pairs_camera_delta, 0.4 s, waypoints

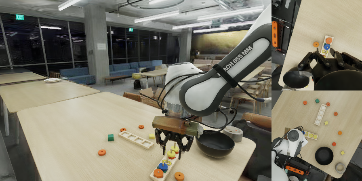R 139 245 581, -2 97 23, -92 -11 37, 51. Camera 485, -2 -97 -26

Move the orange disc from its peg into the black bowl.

position x=-48 y=+31 z=-2 rotation rx=+1.3 ry=+13.2 rz=+0.8 grip=+1
